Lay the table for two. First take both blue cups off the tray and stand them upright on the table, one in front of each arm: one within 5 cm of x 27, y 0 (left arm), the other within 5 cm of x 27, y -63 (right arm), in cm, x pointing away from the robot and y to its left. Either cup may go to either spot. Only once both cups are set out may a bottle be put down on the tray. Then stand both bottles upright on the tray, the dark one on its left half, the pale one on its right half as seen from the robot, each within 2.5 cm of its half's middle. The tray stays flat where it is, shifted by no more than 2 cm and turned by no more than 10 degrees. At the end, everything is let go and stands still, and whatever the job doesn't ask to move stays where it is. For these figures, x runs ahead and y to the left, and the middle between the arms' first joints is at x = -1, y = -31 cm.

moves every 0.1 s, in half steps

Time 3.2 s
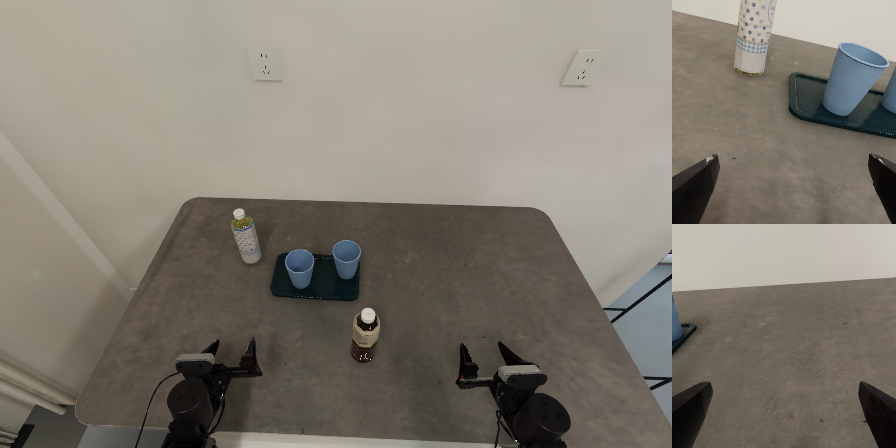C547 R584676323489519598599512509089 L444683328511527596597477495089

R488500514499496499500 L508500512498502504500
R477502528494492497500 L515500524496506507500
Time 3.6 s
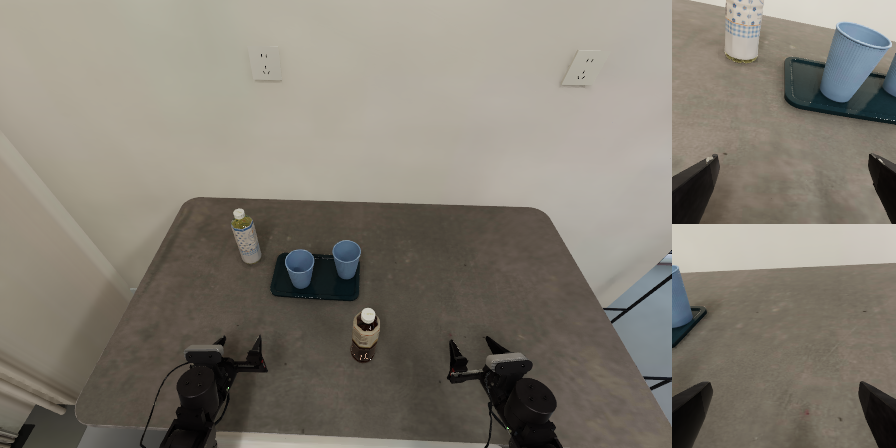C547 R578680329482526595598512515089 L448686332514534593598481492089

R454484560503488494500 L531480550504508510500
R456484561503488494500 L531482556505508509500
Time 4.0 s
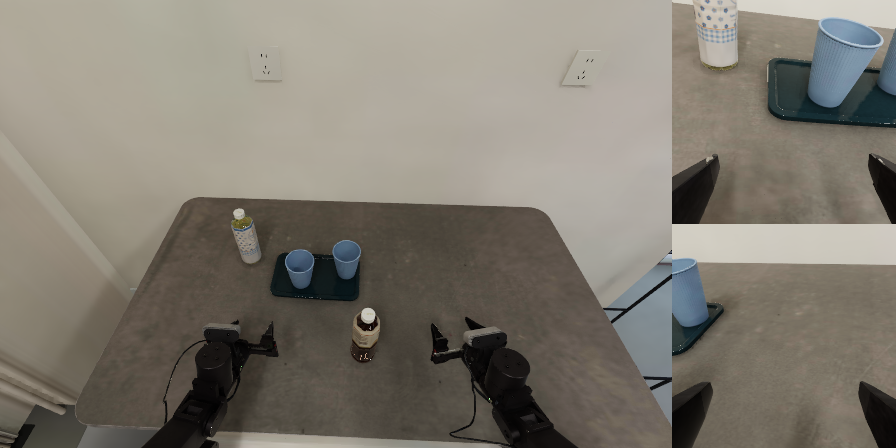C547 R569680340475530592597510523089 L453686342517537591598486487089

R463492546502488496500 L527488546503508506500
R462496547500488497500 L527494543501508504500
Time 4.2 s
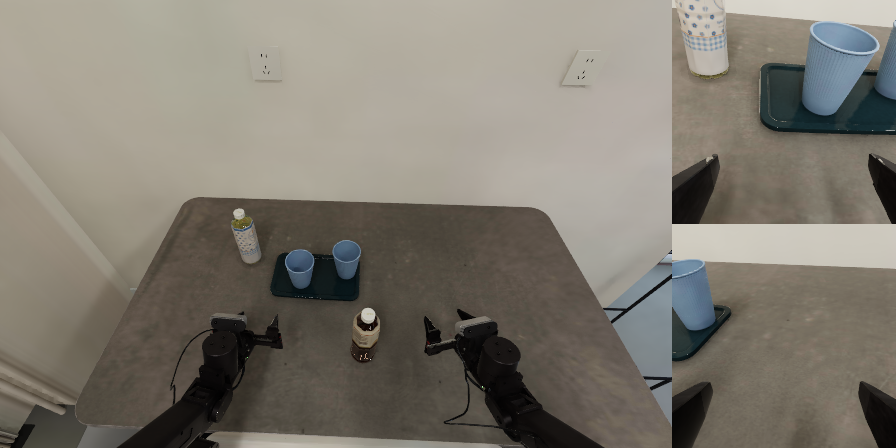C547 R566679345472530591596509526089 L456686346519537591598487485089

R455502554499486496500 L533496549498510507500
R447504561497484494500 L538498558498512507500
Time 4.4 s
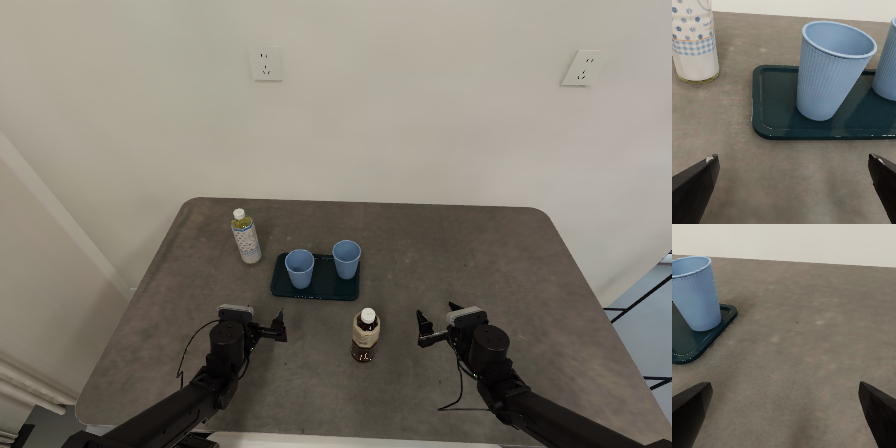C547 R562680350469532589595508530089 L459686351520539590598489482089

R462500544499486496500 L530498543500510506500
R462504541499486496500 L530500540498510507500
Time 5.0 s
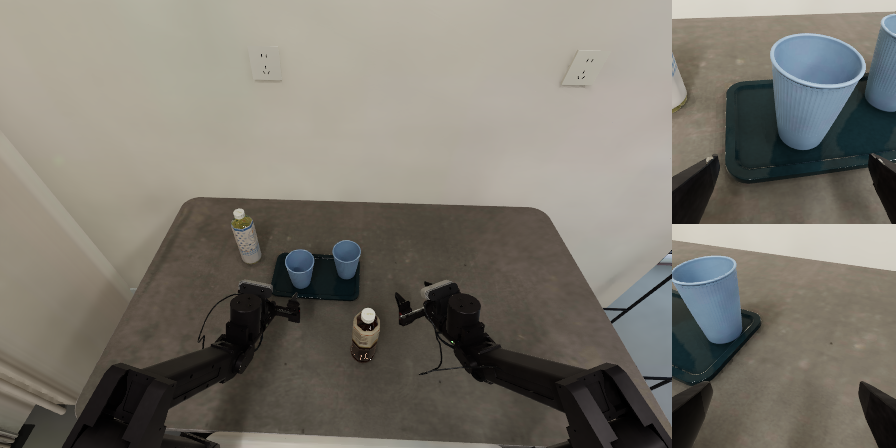C547 R550681364460536584591506541089 L466686363524543587597495475089

R449512542495486494500 L522508529497508508500
R441516548495484494500 L526508530497508508500
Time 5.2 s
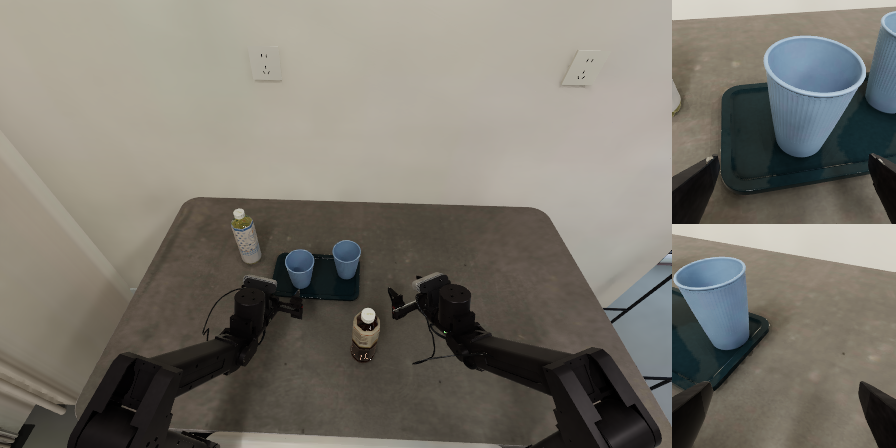C547 R546682367457537582590506544089 L467686365525544586596497474089

R455514534495488494500 L521506522498506507500
R451514530496488493500 L514506515498504504500
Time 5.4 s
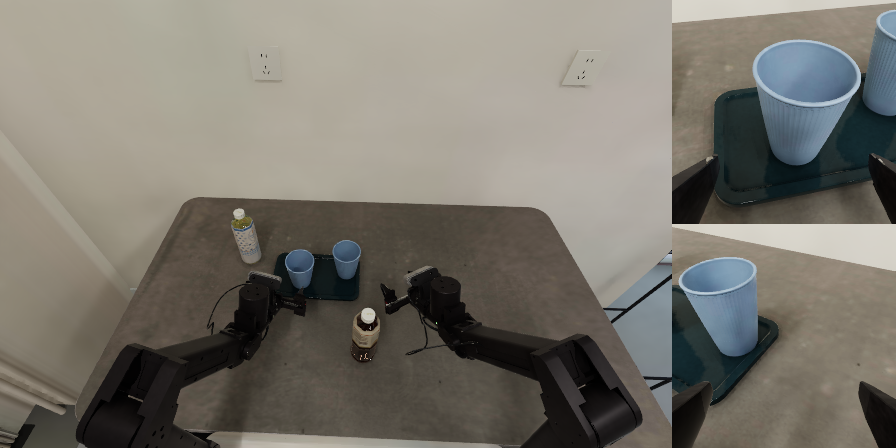C547 R541683372454539580588505548089 L470687368526544586596498472089

R441516534496488493500 L510506513498504504500
R435518534496488493500 L510506513498504504500
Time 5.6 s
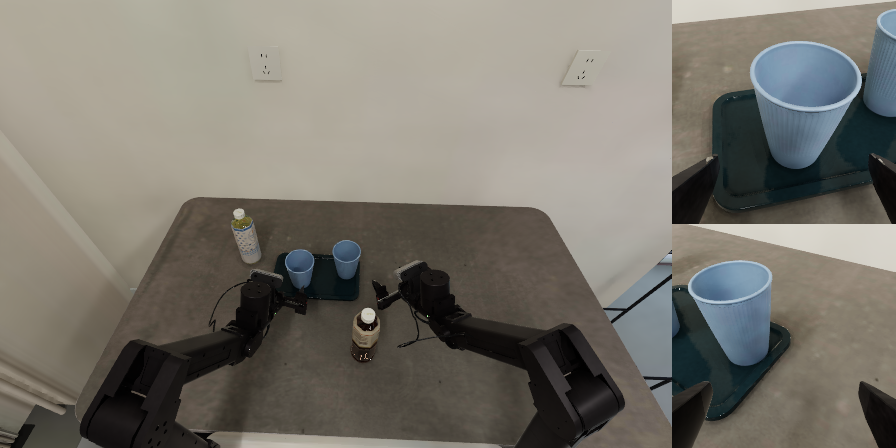C547 R535683375452541577586504551089 L470687369526545586596499471089

R454516524496490493500 L510506510
R460514519497492494500 L507506504
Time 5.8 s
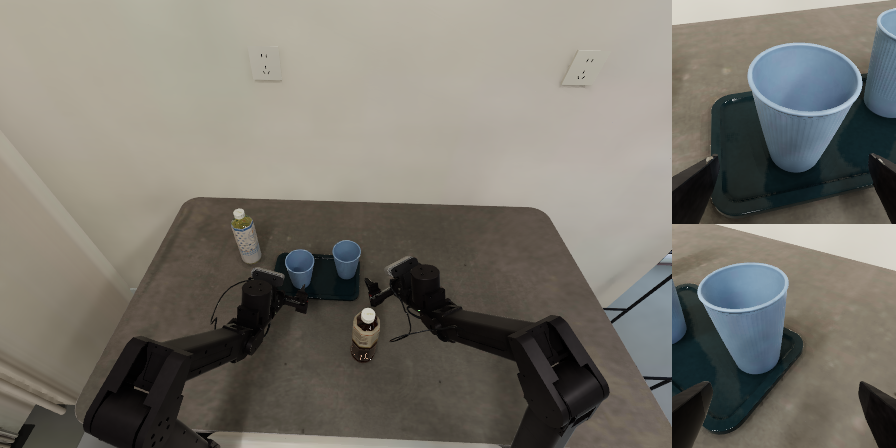C547 R530684378450542576584504554089 L471687370526545585596500471089

R463516516497494494500 L506504500
R463516513497494494500 L503504500
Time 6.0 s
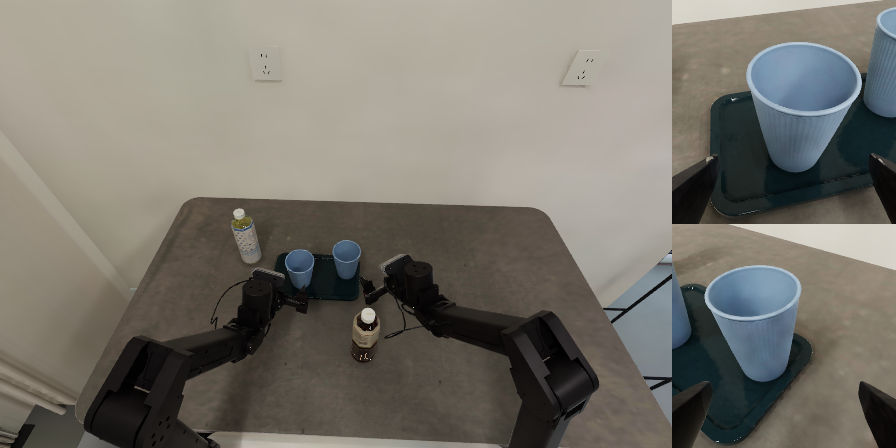C547 R527684379449543575583503555089 L471687370526545585596500471089

R471514511497496494500 L503504500
R479512509 L503502500
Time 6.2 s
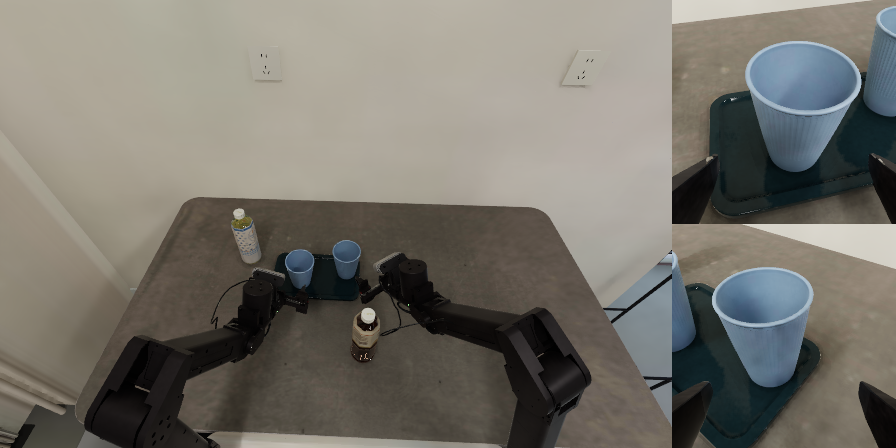C547 R524685380448544574582503557089 L471688370526545585596500470089

R484512507
R484512507499498496500
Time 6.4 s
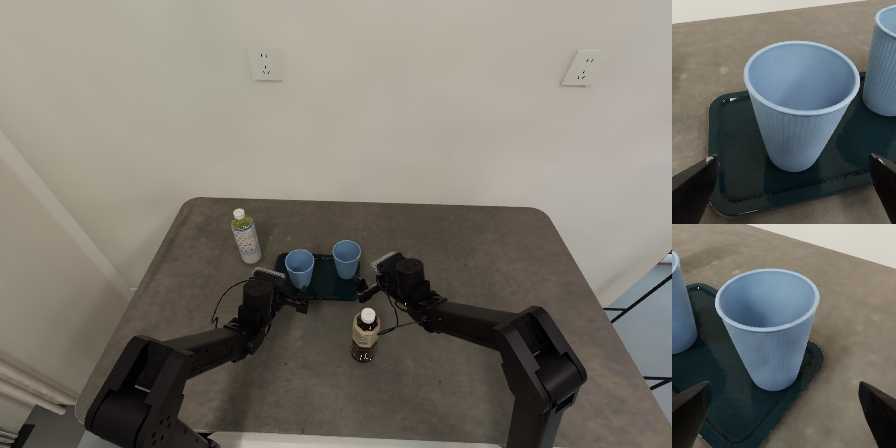C547 R522685381448544573582503557089 L471688370526546585595500470089

R484512507
R483512505
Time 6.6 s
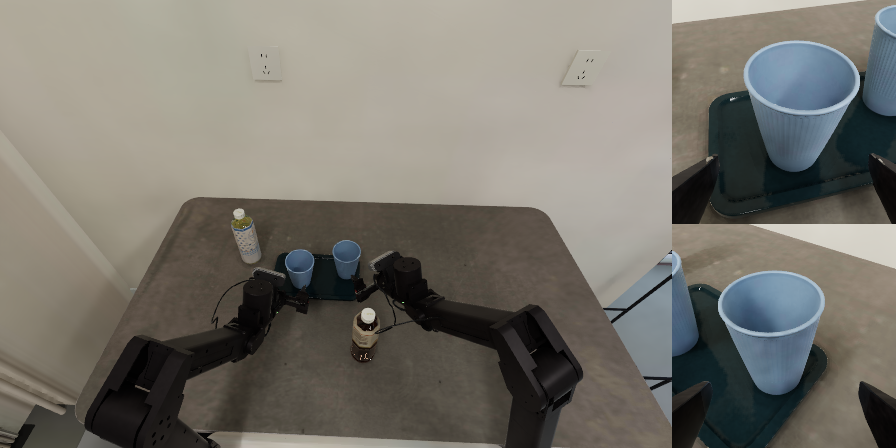C547 R521685381448544573582502557089 L471688370526546585595500470089

R484512504499498496500
R489510503
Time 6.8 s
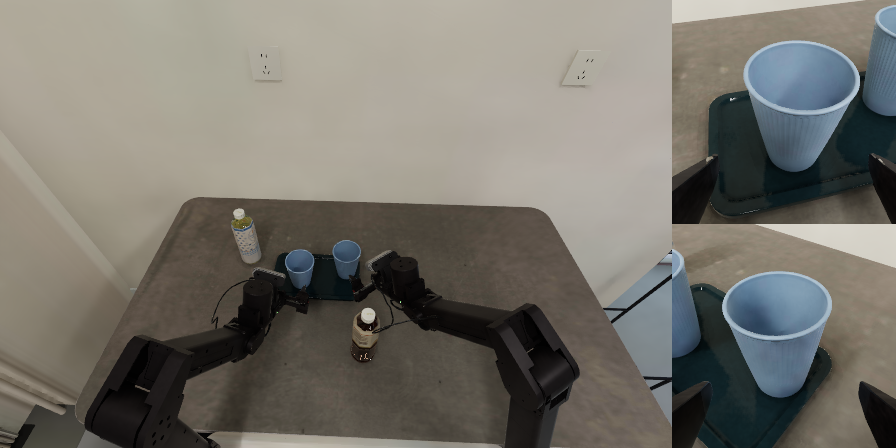C547 R520686381448545573582502558089 L471688370526546585595500470089

R494510503
R497510503
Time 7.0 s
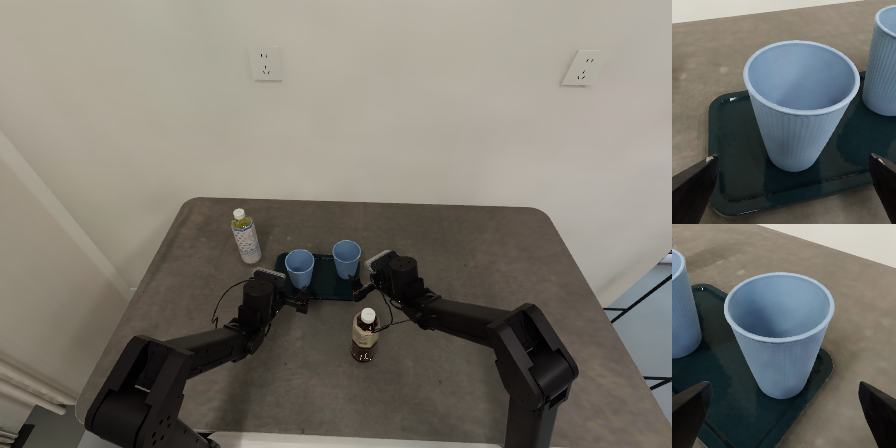C547 R519686381448545573582502558089 L471688370526546585595500470089

R499510501
R499510501
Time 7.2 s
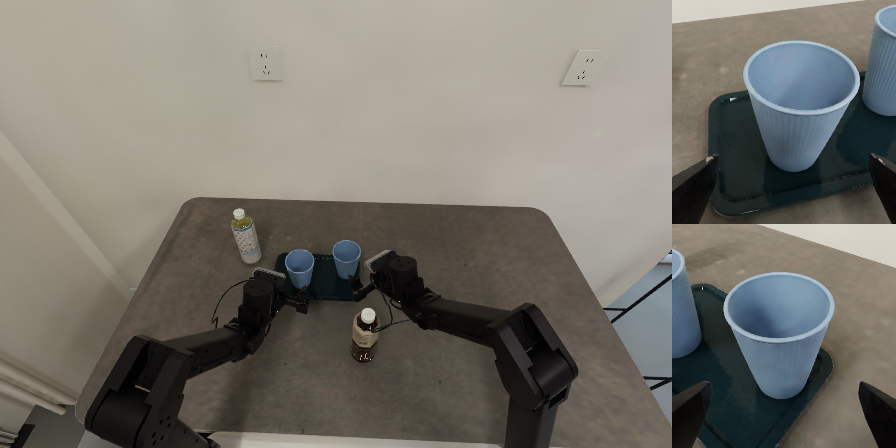C547 R519686382448545573582502558089 L471688370526546585595500470089

R499510501
R499506501
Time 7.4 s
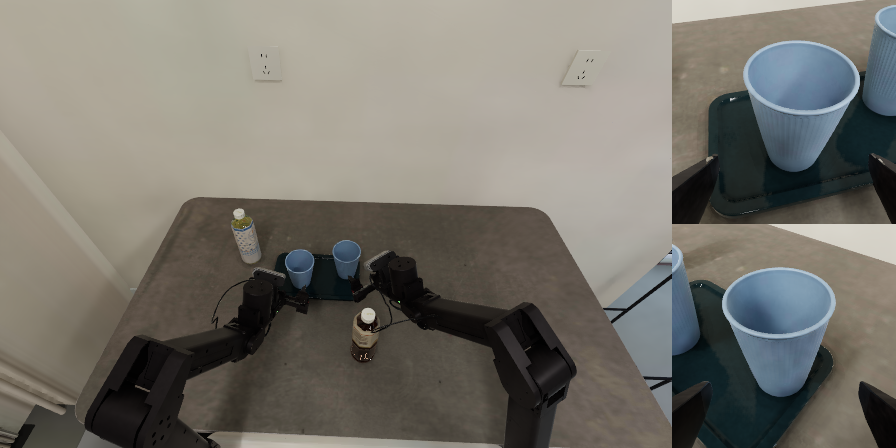C547 R519687382448545572582501558089 L471688370526546585595500470089

hold
hold
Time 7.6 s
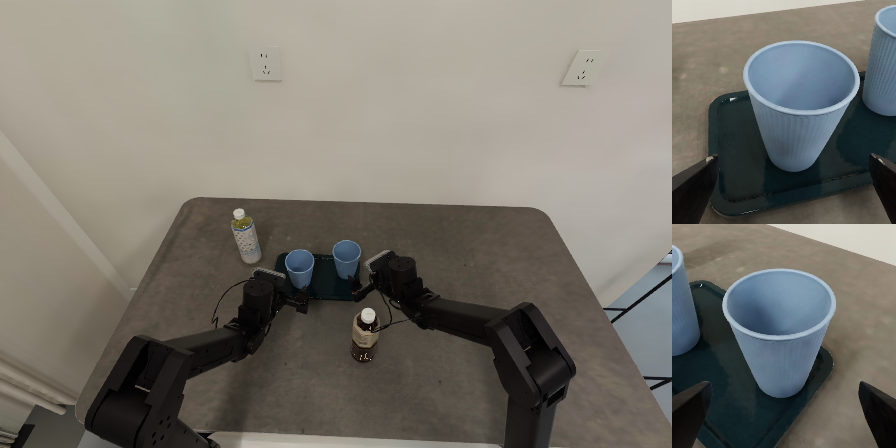C547 R519687382448545572582501558089 L471688370526546585595500470089

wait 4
R491506511 L505508514
R481512521 L512514527
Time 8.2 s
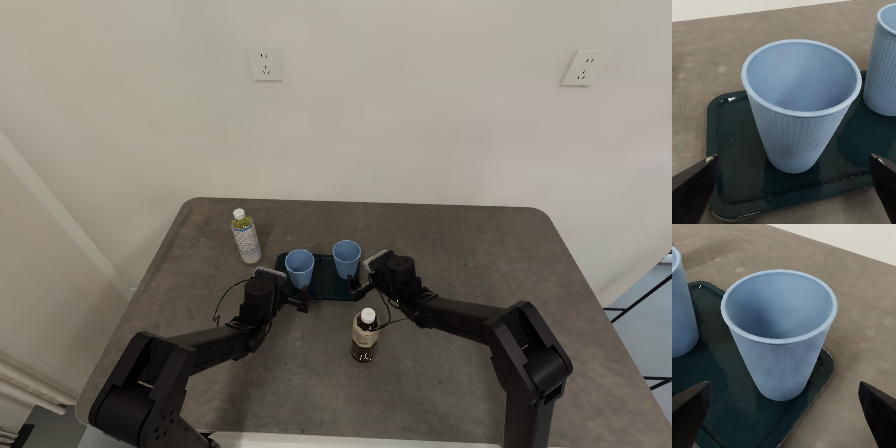C547 R518687383448545572581501558089 L472689372526546585595500470089

R468520536 L519522546
R461522546 L524524560
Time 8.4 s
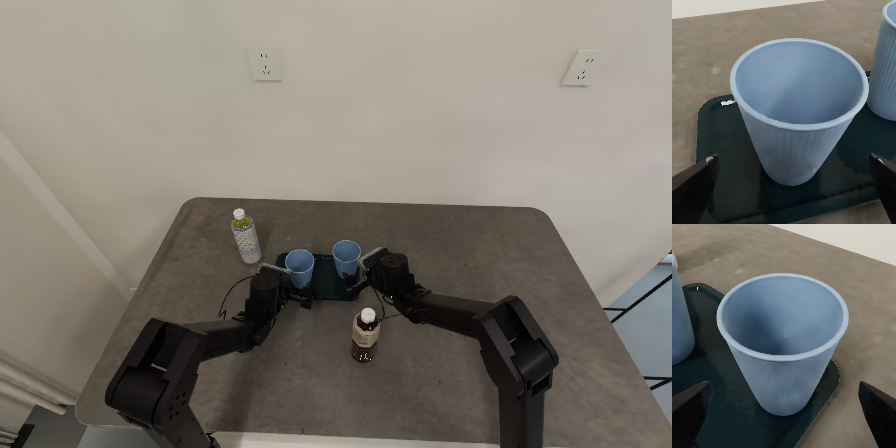C547 R515689387448545572581500558089 L474692376527547584595500469089

R472516532 L516516543
R481516524 L512512533
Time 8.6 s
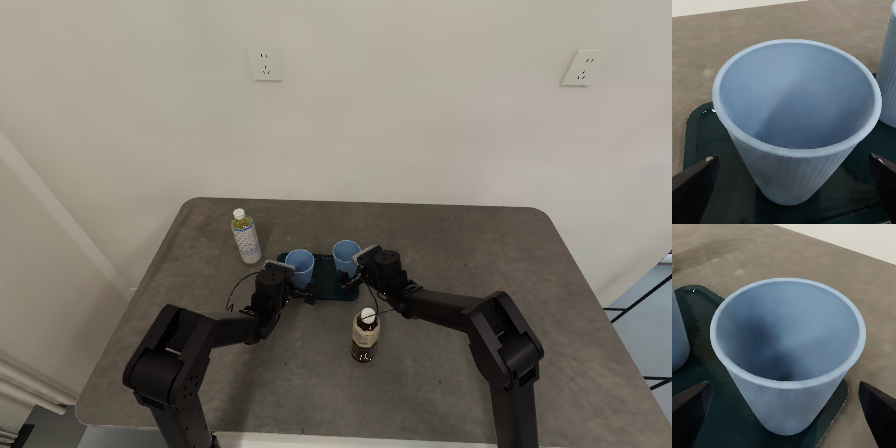C547 R512691390448546572581500558089 L476694380527547584595500469089

R481516529 L510514537
R482518528 L509516536
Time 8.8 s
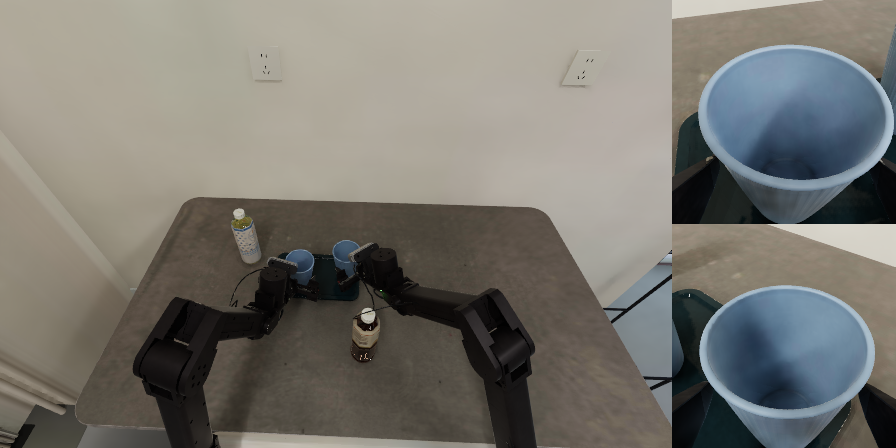C547 R510692393448545572581500558089 L477695383527546584595500469089

R485516519 L506514527
R491510514 L502506520
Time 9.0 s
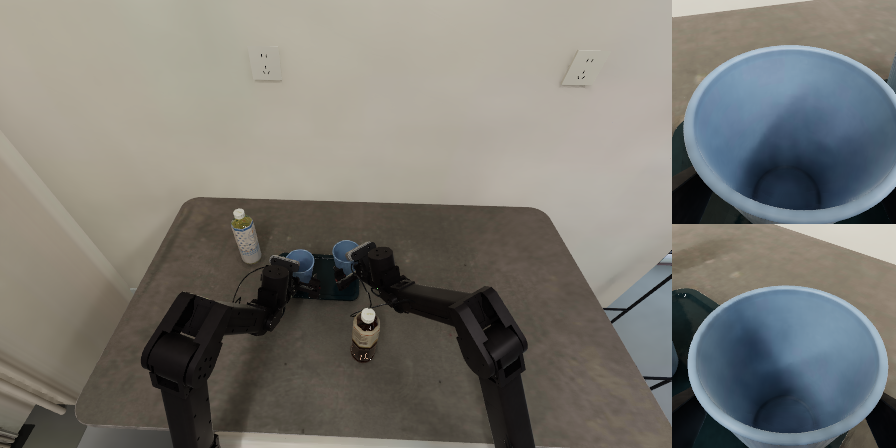C547 R509693395448546572581500558089 L478696386527546584595500469089

R493508510 L502506514
R497506506499500501460 L500502508501498501460
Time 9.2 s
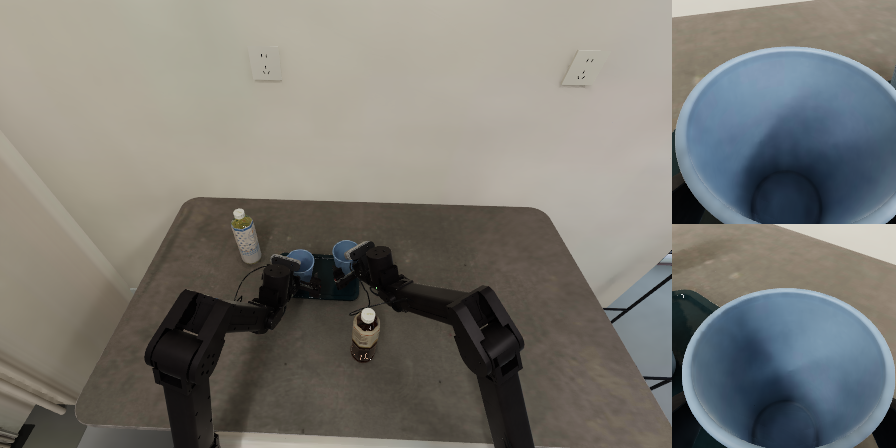C547 R508694396448546572581500558082 L478697387527546584595500469082

R499504501499500501460 L498500504500498500460
R500502500499500501460 L497500503500498500460
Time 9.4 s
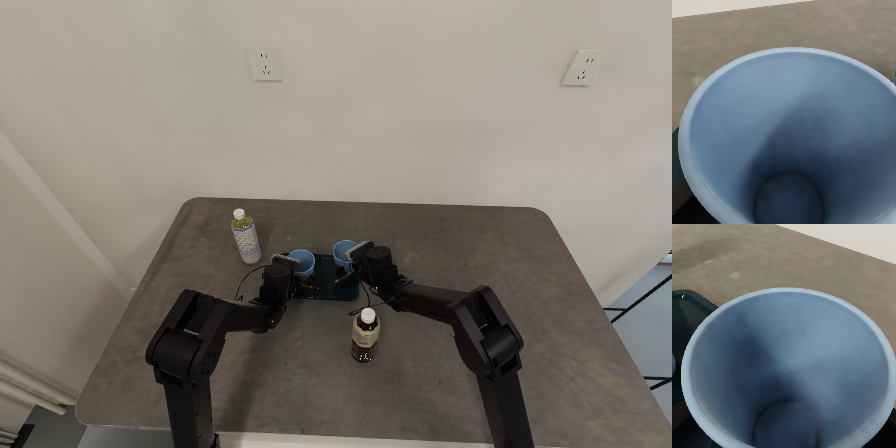C547 R508694396448546572581500558073 L478697387527546584595500469071

R500502500499500501460 L497500503500498500460
R501496501499500501460 L496494501500498500460
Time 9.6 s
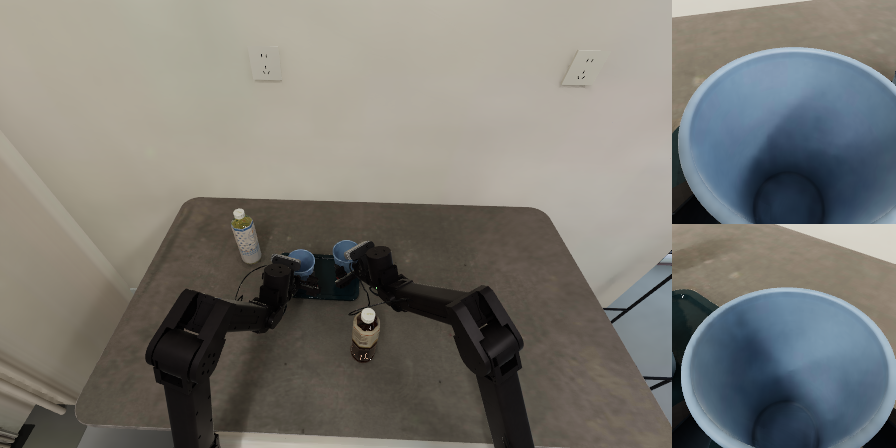C547 R508694396448546572581500558073 L478697387527546584595500469071

R501488501499500501460 L496486501500498500460
R501476501 L497474500
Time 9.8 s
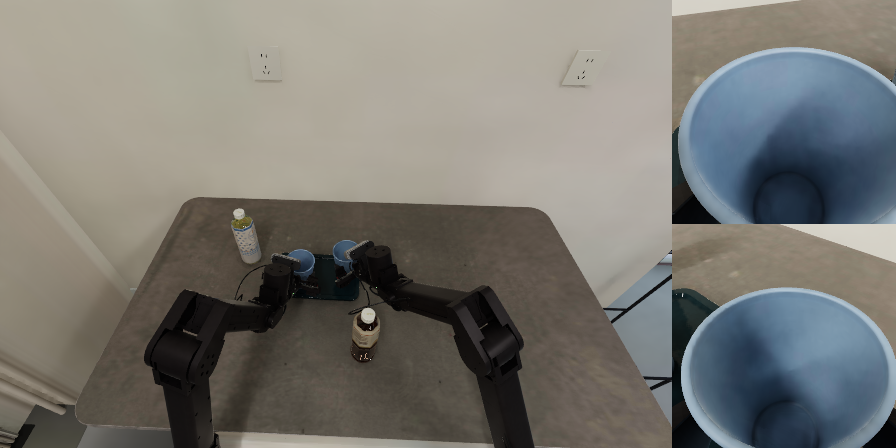C547 R508694396448546572581500558073 L478697387527547584595500469071

R500462500 L497462503
R501456501 L499462501
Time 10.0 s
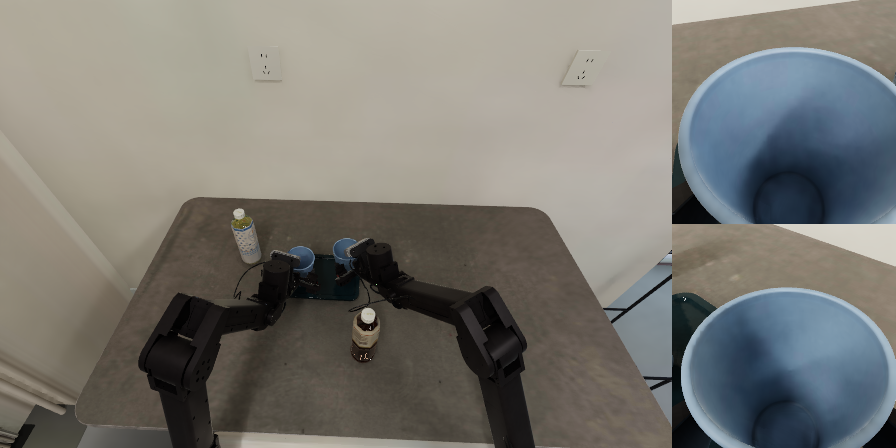C547 R508692396448547572581500558073 L478693387527547584595500469071

R501458501 L499466501
R500476500 L499480501
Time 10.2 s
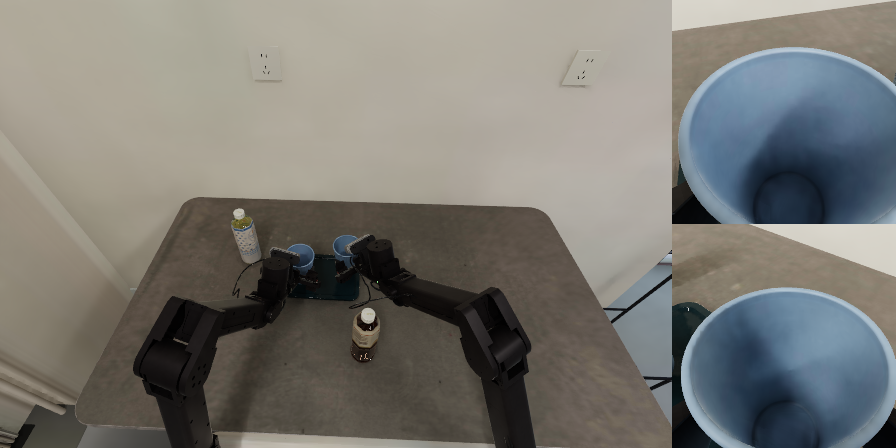C547 R508688396448546572581500558073 L478690387527547584595500469071

R500488500 L499490501
R499494501 L497496500
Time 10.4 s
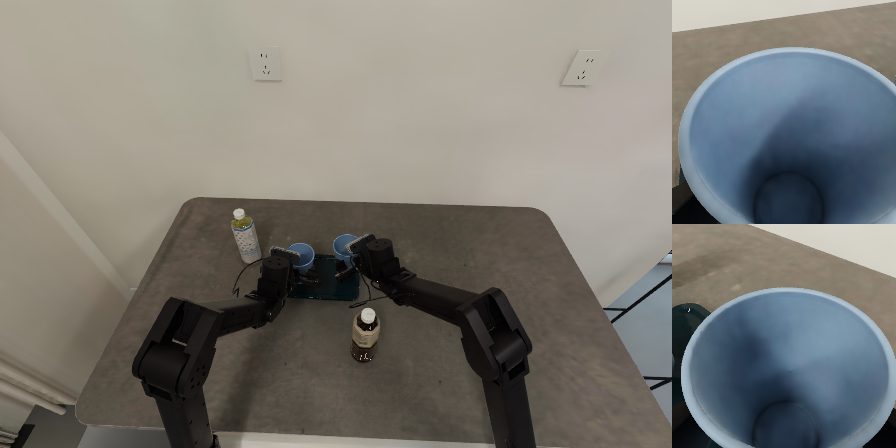C547 R508687396448547572581500558073 L478690387527547584595500469071

R499492501 L499496501
R499492501 L499494501
R499494501 L499494501
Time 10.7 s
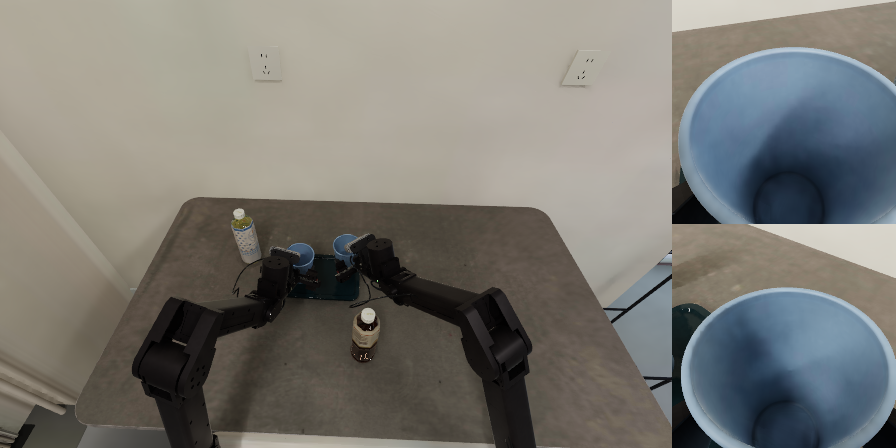C547 R508687396448547572581500558073 L478690387527547584595501469071

R499494501 L499496501
R499494501
